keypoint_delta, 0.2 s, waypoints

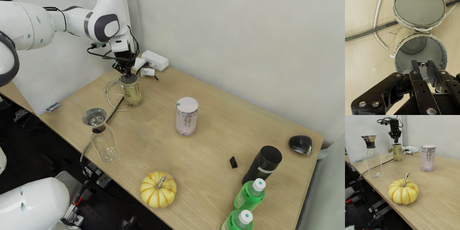R -212 601 782, 1 100 0, 56 -1 83, 18. Camera 779, 0 75 66, 100 0 0

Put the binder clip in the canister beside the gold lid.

R499502500508500515488501484
